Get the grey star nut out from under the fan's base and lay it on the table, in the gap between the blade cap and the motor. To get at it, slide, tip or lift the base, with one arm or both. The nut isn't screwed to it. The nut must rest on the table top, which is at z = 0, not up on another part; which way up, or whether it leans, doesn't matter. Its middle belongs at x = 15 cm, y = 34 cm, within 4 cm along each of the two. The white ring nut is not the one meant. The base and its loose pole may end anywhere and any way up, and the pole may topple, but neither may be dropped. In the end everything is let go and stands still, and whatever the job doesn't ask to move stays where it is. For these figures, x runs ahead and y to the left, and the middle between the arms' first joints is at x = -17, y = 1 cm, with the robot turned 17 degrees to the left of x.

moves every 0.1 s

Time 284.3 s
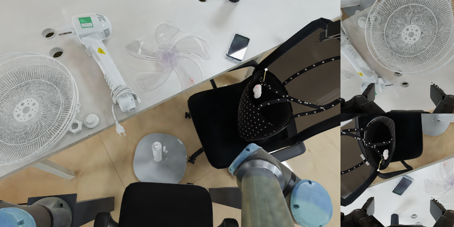C569 R606591336495589545400499492088 L383589315497589546400501492087

R489511502498498505500
R479523504496496509500
R463539507493493516500
R456547508491492519500
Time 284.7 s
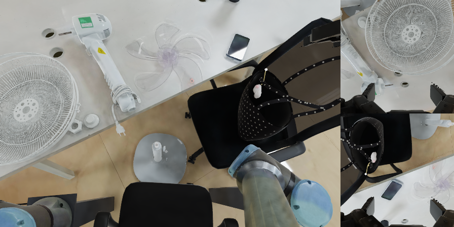C569 R597600338481590540402485487088 L383589315497589546400501492087

R447551506489492522500
R444551502488492523500
R441549497487493523500
R440547494486493523500
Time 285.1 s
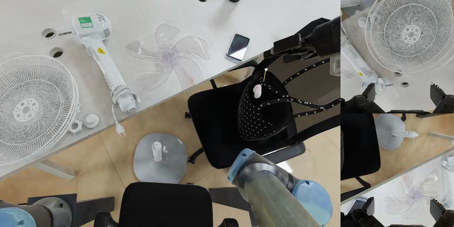C569 R577618338453585523412456482088 L383589315497589546400501492087

R438543488485494523500
R437541485485495523500
R436538480483496523500
R436535478482497523500
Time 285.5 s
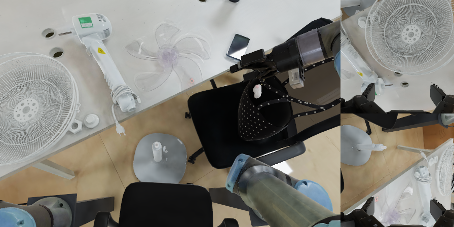C569 R554632332429571503430430489088 L383589315497589546400501492087

R437531473480498522500
R439528471480499522500
R441525468479499520500
R443523468478500520500
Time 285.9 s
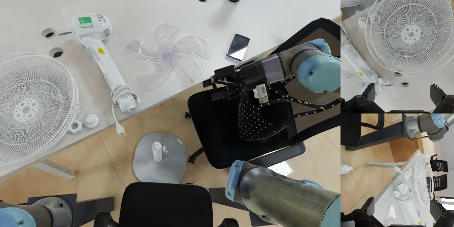C569 R532642322413548487451413508088 L383589315497589546400501492087

R446520467476502518500
R449518467475503517500
R452517466475504515500
R454517467474504514500
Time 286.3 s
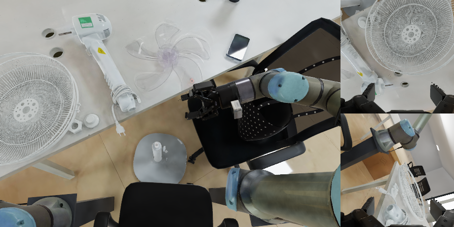C569 R514649310405523479470412537088 L383589315497589546400501492087

R458517468473506511500
R461517470473507510500
R465519472473508507495
R467522474472509506495
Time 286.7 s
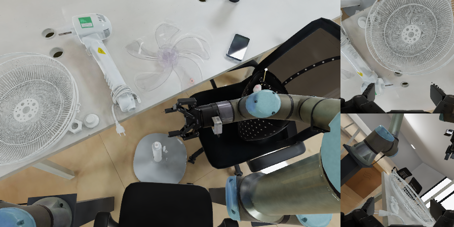C569 R500655299402505483485427567085 L383589315497589546400501492087

R471525477472509503495
R474528479472510502500
R478533483473511499500
R480537486473513497500
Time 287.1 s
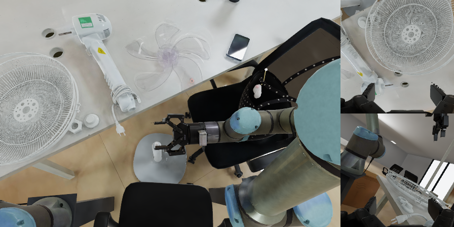C569 R491666292400500496497455589083 L383589315497589546400501492087

R485544490475514494500
R488547494476514492500
R494554498477516490500
R496558501478516489500
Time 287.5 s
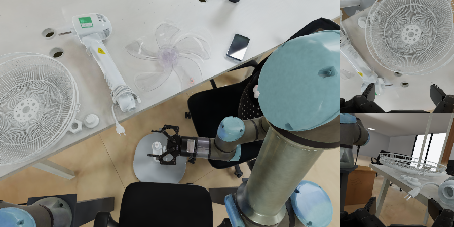C569 R487684290402512514512483598083 L383589315497589546400501492087

R503565504480518487500
R506568507482518486500
R514571511485520484500
R518572513487520483500
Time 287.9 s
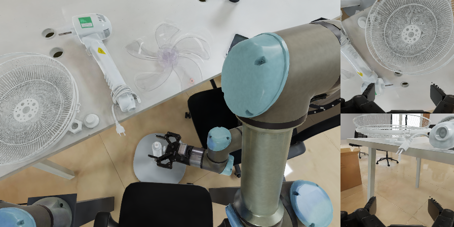C569 R490708293411534531533500594083 L383589315497589546400501492087

R523569512490519483500
R525566511492518484500
R523553507494514487500
R520542506496511490500
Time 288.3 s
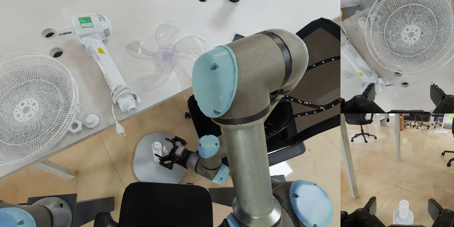C569 R498730297428553544553501585083 L383589315497589546400501492087

R510521503498506494500
R504509501499503497500
hold
hold
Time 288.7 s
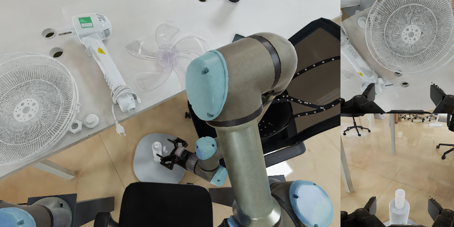C569 R500734297432556546556500583083 L383589315497589546400501492087

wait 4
R495513503500500501495
R490525506500500501495
R485538509500499501494
R484540509
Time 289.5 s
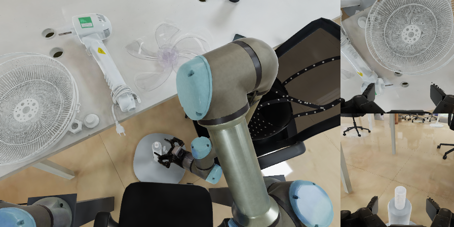C569 R496743300431555546556500583077 L383589315497589546400501492087

R487537507
R490531504
R494525503
R494524503
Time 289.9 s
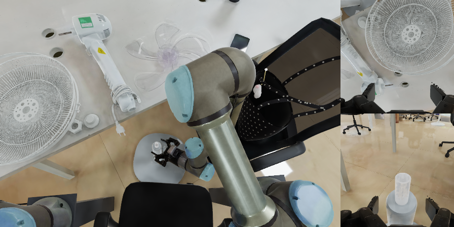C569 R492754302430555546555500583076 L383589315497589546400501492087

R497515502500500500460
R498508500500500500460
R500501499500500500460
R501501499500500499460
